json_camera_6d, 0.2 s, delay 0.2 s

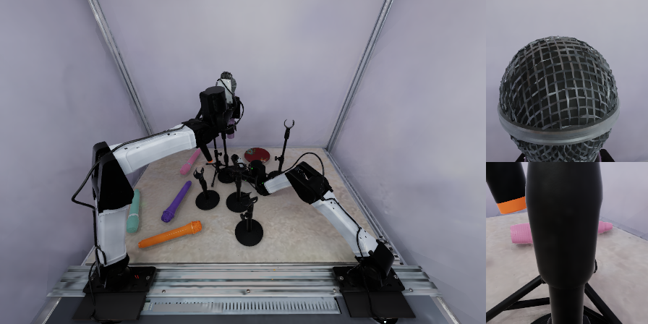R -83 38 891, -88 -28 40, 48 -58 66, 14. L -50 -244 642, 13 -69 71, 99 11 -8, 40. Camera 662, 0 -76 -65
{"right": {"position": [-0.083, 0.038, 0.891], "rotation": [-0.047, -0.769, -0.637, 0.481, -0.576, 0.661], "gripper": 0.014}, "left": {"position": [-0.050, -0.244, 0.642], "rotation": [0.024, -0.714, -0.700, 0.991, 0.110, -0.078], "gripper": 0.040}}

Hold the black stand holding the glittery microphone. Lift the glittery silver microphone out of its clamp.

{"right": {"position": [-0.083, 0.038, 0.891], "rotation": [-0.047, -0.767, -0.640, 0.481, -0.579, 0.659], "gripper": 0.000}, "left": {"position": [-0.057, -0.255, 0.628], "rotation": [-0.027, -0.687, -0.726, 0.992, 0.071, -0.104], "gripper": 0.000}}
